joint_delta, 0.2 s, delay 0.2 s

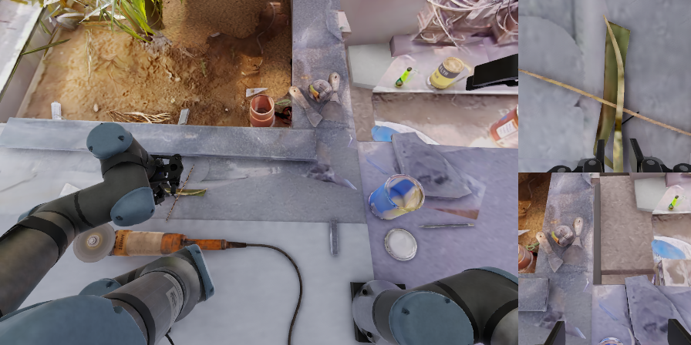R joints -73 -53 -112 -76 83 15, 374 -363 432, 48 2 -88, 0 -100 -2, 88. L joints -65 -78 -150 -41 90 111, 304 303 33, 0 0 -100, -100 -7 0, 25. Camera 76 2 767, 37 3 -93, 4 -100 -1

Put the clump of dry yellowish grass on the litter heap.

L511529619343495522540
